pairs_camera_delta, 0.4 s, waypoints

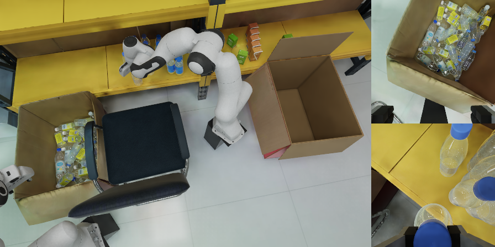R -328 -349 1355, -17 24 96, 66 -69 29, 29. L -781 293 1006, 0 36 93, 78 -58 22, 78. Camera 1734, 0 -34 -94

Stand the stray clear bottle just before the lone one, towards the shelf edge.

R: position x=-49 y=-31 z=+23 rotation rx=+2.0 ry=+1.1 rz=+0.4 grip=-29
